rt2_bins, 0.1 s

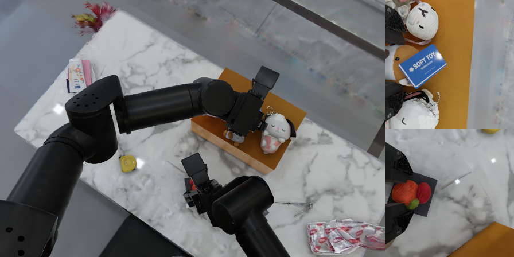R 296 108 60, 14 27 -95, 87 -50 -1, 29. L 535 104 153, 30 2 -95, 8 -100 0, 52. Camera 185 57 1122, 24 16 -96, 55 -83 0

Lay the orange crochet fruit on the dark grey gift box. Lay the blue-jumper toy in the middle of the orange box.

0 129 127 125 127 127 128 255 128 128 125 128 128 128 219
